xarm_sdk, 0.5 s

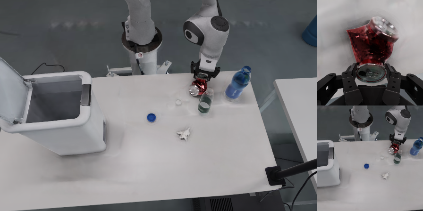R 401 189 45, 0 0 -100, -56 -83 0, 52. Camera 898 -223 881, -44 16 -88, 33 94 1
arm.set_servo_cartesian([401.3, 188.6, 44.9, 179.9, -0.3, -34.3])
arm.set_gripper_position(523)

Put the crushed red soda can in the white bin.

arm.set_servo_cartesian([384.5, 130.5, 164.1, 179.7, 0.0, -34.2])
arm.set_gripper_position(128)
